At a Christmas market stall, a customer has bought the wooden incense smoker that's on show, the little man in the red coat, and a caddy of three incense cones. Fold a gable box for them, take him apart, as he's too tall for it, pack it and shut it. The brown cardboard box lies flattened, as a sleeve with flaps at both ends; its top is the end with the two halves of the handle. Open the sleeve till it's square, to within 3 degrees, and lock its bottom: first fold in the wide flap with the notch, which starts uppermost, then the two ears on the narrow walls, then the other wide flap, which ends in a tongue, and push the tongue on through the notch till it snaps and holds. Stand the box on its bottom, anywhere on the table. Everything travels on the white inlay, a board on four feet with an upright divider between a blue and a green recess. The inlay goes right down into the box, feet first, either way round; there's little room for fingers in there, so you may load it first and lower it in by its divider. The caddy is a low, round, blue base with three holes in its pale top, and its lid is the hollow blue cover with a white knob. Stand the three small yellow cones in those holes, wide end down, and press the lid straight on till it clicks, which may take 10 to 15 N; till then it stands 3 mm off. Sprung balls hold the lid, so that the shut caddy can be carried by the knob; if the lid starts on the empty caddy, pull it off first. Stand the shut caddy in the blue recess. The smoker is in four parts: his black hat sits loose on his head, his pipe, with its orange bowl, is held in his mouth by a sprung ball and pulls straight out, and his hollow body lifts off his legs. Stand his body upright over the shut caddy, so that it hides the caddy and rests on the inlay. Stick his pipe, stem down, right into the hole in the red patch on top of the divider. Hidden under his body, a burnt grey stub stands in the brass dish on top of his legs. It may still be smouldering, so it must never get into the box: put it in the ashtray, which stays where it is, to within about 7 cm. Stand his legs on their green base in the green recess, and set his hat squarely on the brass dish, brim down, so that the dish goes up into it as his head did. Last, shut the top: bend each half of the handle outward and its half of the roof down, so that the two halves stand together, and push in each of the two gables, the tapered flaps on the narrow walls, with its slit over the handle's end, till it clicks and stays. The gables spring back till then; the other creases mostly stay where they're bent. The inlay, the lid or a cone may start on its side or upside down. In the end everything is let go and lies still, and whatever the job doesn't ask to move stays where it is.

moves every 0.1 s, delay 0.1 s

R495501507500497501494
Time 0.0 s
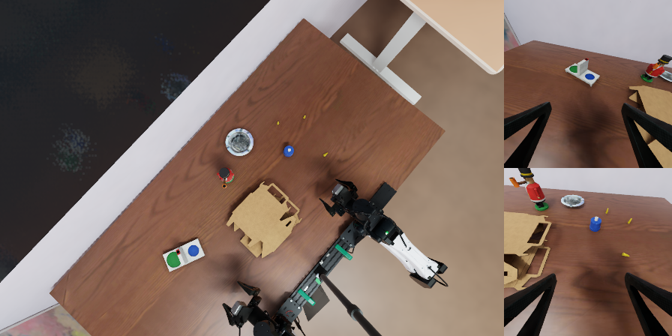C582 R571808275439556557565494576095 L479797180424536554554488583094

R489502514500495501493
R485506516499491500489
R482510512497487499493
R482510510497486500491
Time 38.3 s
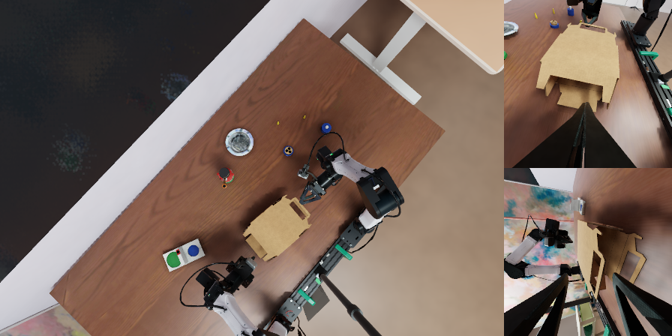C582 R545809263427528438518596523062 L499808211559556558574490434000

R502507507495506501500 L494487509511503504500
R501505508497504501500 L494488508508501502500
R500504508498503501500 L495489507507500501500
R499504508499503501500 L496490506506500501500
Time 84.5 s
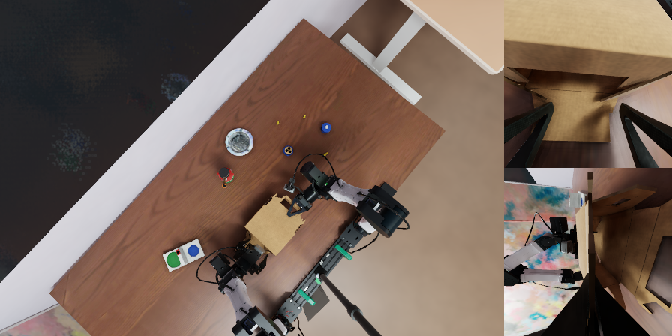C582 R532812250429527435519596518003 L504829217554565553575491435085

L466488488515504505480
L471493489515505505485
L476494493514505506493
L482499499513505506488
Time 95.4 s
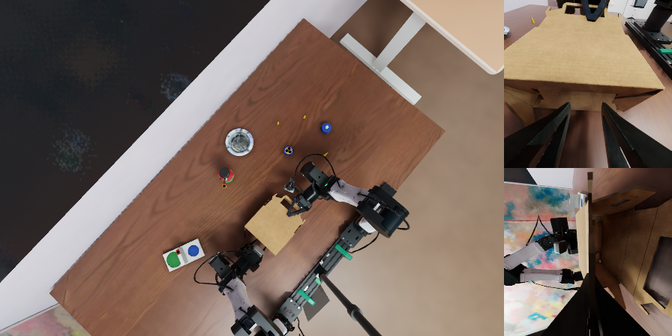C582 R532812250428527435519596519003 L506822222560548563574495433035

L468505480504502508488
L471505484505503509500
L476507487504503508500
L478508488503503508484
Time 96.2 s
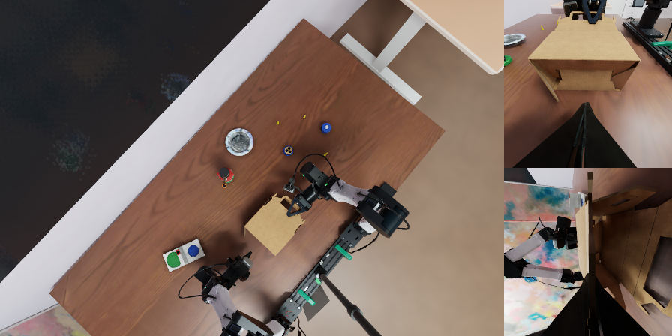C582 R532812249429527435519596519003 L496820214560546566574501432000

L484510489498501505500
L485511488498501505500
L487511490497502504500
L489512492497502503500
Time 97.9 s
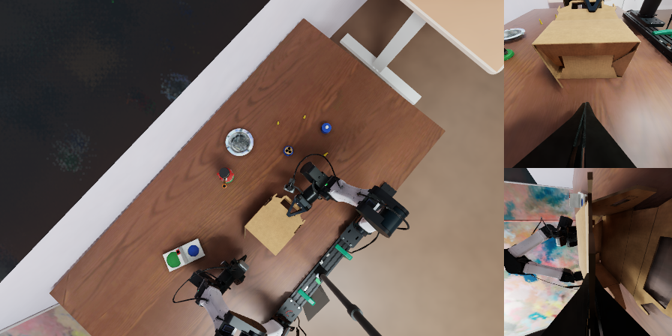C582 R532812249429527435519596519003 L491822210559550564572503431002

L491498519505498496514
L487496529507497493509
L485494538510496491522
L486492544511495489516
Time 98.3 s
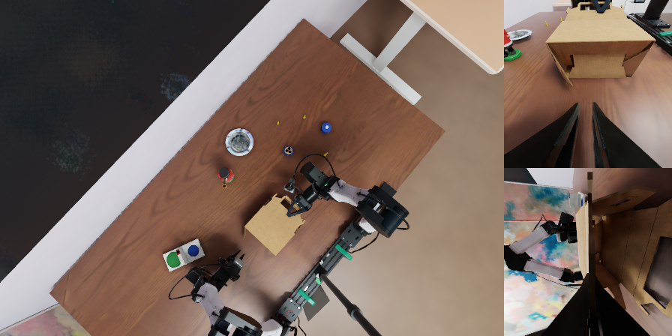C582 R532812249429527435519596519003 L487823215559546566574504432021

L493492532508496490508
L500491529506497490508
L504492530505497491507
L512493532504498492500
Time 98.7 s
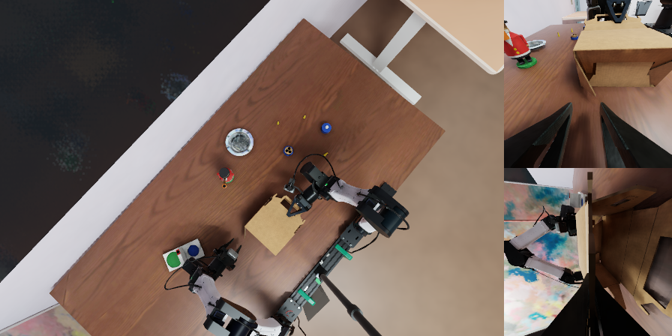C582 R532812249429527435519596519003 L483823224558538572576507435038

L521493529501498490500
L522494520497499488500
L519492513495499487500
L511490512498499491500
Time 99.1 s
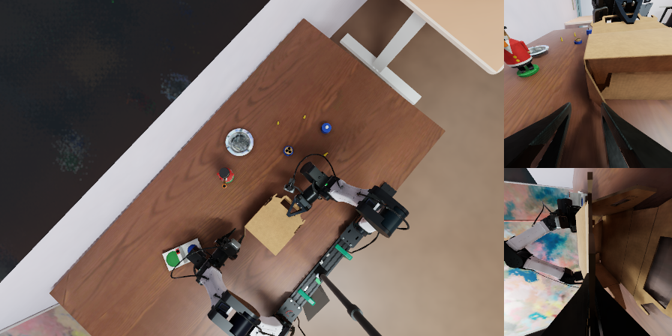C582 R532812249429527435519596519003 L485824233558535573576508436039

L508490513500499494500
R500499500 L514490513500500494500
R500499499 L519490513500501494500
R500499498500499501498 L524490511499502493500
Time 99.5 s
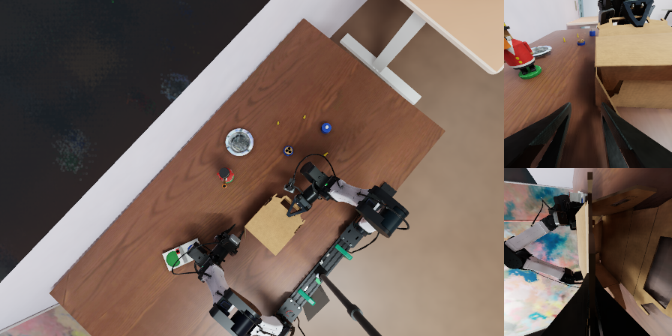C582 R532812249429527435519596519003 L485824238557535574577507437039

R500498497 L524488510499502493500
R500498497 L521487506500502494500
R500498497 L520485506500502494500
R500498496 L523484508501504495500
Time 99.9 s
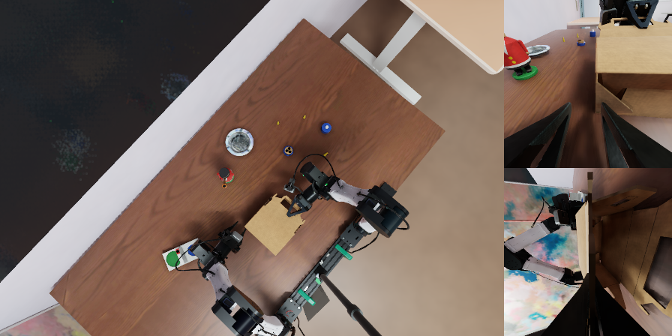C582 R532812249429527435519596519003 L487825240557534574578504438039

R500498496499498501498 L525483510502504495500
R500498495 L526482510503505496500
R500497495 L528481510502506496500
R500497494499497501498 L531481511502507496500
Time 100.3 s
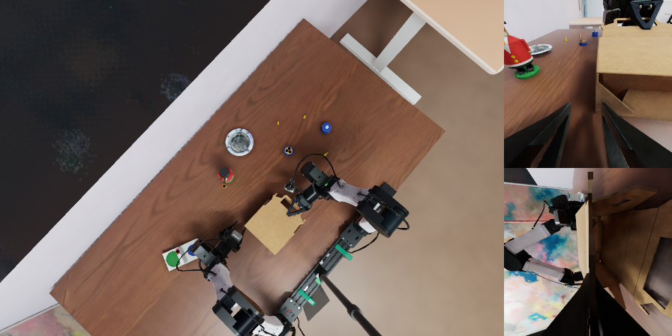C582 R532812250428527436519596518003 L487825240556534576580503440039

R500497494499497502498 L532480512503508496500
R499497493499497502498 L532480511504508495500
R499497493499497502498 L532480509504508495500
R500497492499497501498 L532480508504508495500
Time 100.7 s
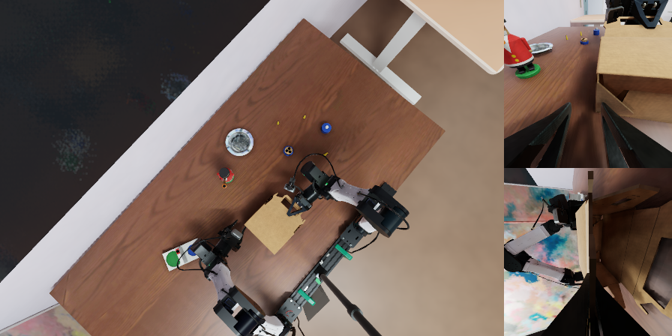C582 R532812250428526436519596518003 L487824241555536576580503440039

R500497492499497501498 L533480507504509494500
R500497492499497501498 L533480507505509494500
R500497493499497501498 L533480507505509494500
R500497493499497502498 L533480507505509494500
R499497493500497502498 L533480507505509494500
R499497493499497502498 L533480507505509494500
R500497492499497501498 L533480507505509494500
R500498494 L523484501504508495500
R500499495500498501498 L513487495502507496500
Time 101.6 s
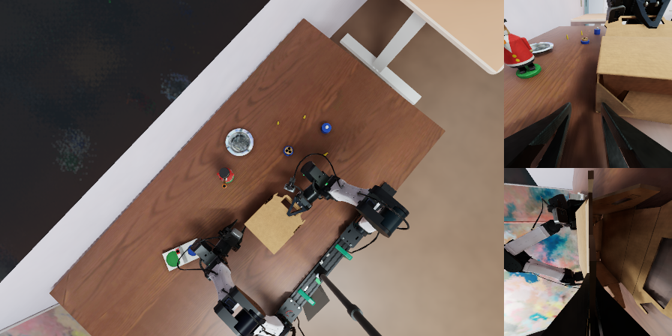C582 R532812250428526436519596518003 L487824242554537576581503441039

R499499497501499501498 L503490490503506498500
R499500499 L491493489505505502500
L485494487507504504507
L481496485508502505507
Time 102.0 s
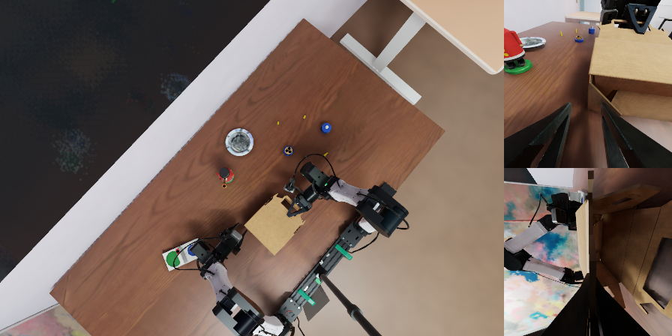C582 R532812249429526435519597518003 L487824237559538571578495438041

L485496486508502505512
L491496488508502504509
L500497490507502504514
L506498491506502503510
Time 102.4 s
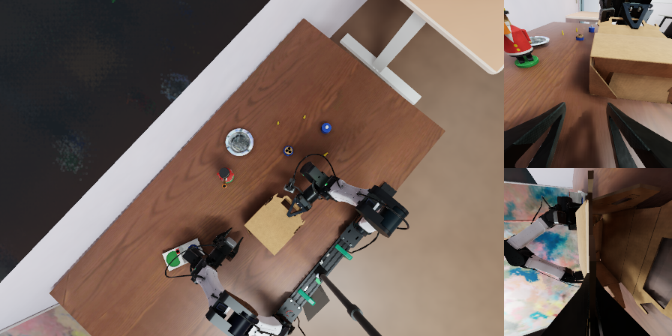C582 R532812249429526435519597518003 L482824232559538571578498437057

L512498491505501501515
L516498490503501499511
L517495497503500499506
L514492504504500501500
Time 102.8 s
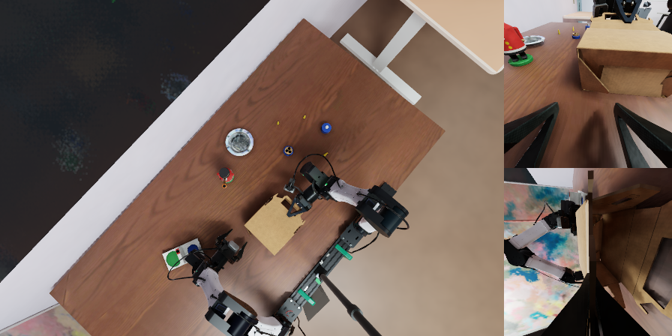C582 R532812249429526435519597518003 L485826229559538571577500436074

L513488506
L514487507501500497500
L515488508501500497500
L516488508501500497500
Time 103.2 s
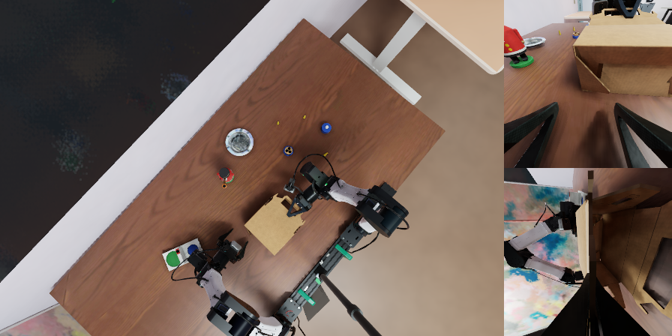C582 R532812249429526435519597518003 L486827230557538572577504437074

L516488507501500496500
L515488507501501496500
L513488505501501496500
L510488503501501497500
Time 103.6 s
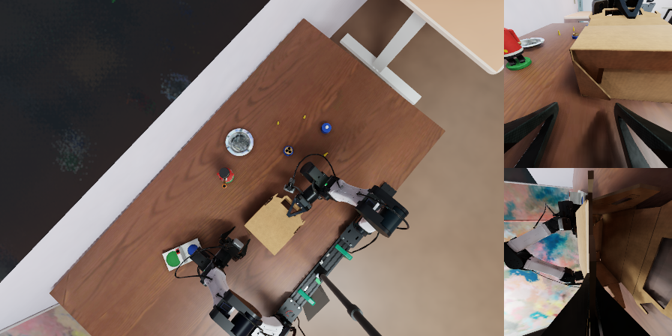C582 R532812249429526435519597518003 L488827232557538572577503437074

L509488502502500497500
L509488502502501498500
L509488502502501498500
L509487502502501498500
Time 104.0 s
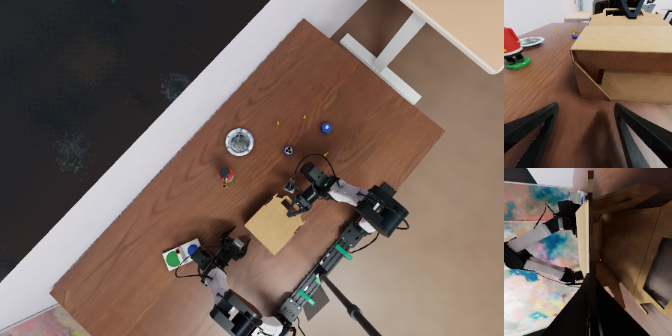C582 R532812249429526435519597518003 L488827232557538572578503437074

L508489501
L505493501
L502498500
hold
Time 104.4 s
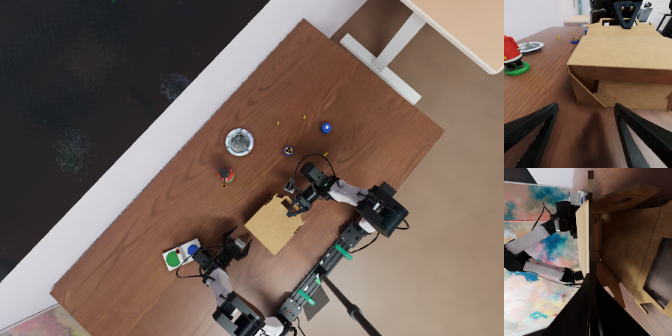C582 R532812249429526435519597518003 L490824232559536573577502437074

hold
hold
L504504505500503500500
L508508510500505500500
L507509513500505501500
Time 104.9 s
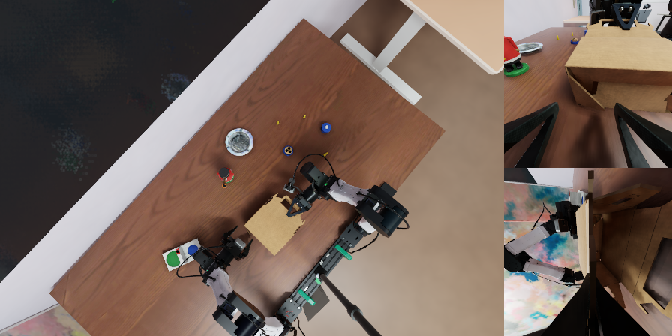C582 R532812249429526435519597518003 L491824233560536572577502436074

L502510513
L494510511
L490509512
L488509511
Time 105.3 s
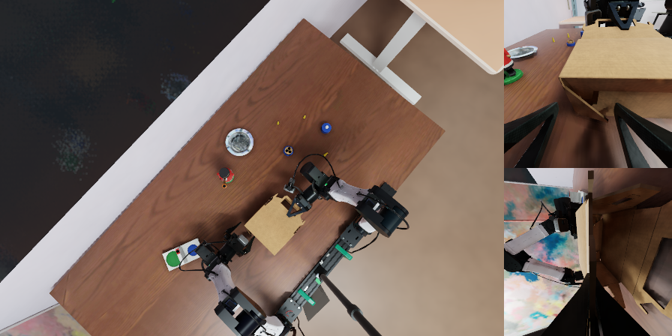C582 R532812249429526435519597518003 L493824236562535570574504433074

L489509510
L488509504
L485509501
L480509500
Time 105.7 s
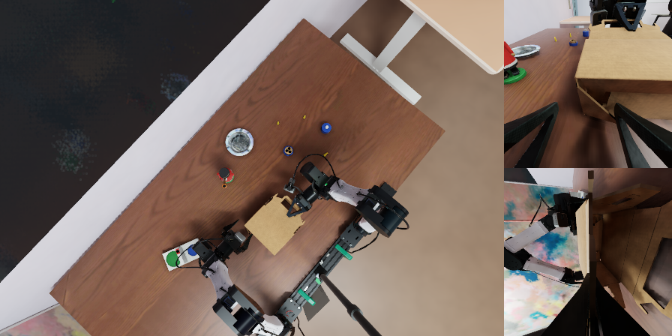C582 R532812249429526435519597518003 L491824238563535570574501433075

L478509500
L474510500502499503500
L473510502503499504500
L473510507503499504500
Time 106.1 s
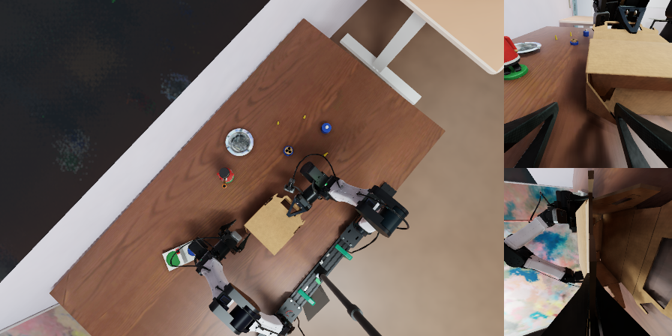C582 R532812249429526435519596518003 L488824238564535569574497433075

L474510510502500505500
L477511513501500504500
L482512513
L487513508
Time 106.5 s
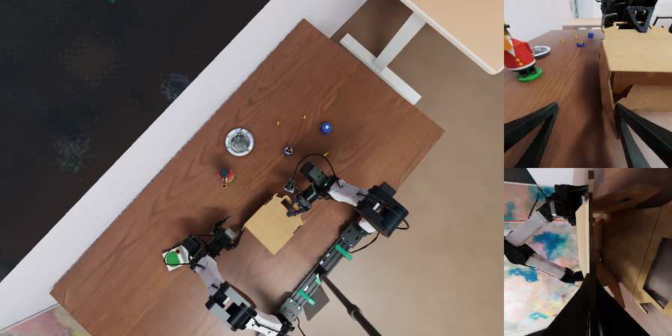C582 R532812250429526435519596518003 L481823242563534570574503433075

L491513504
L500511495497500500488
L506509490497499500488
L507508489497499500493
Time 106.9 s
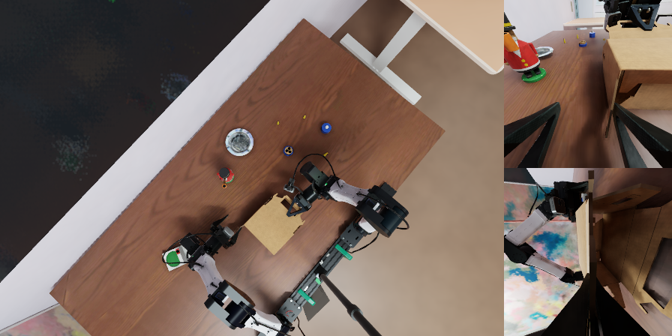C582 R532812250429526435519596518003 L480824243562534570574504433067

L507503489498499500487
L504497492499499502487
L504496492499499502494
L503497492
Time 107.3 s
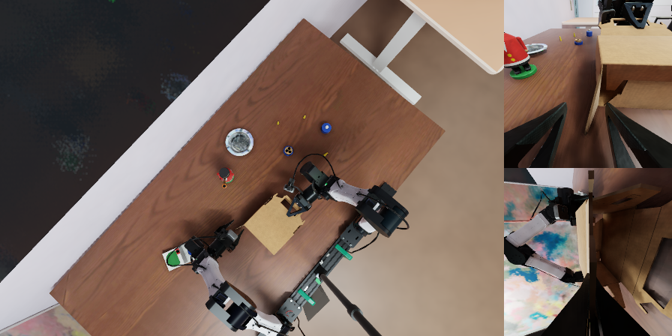C582 R532812250429526435519596518003 L484825240563534570574502433051

L502499494
L502500496499500502494
L504499498499500502494
L505499498
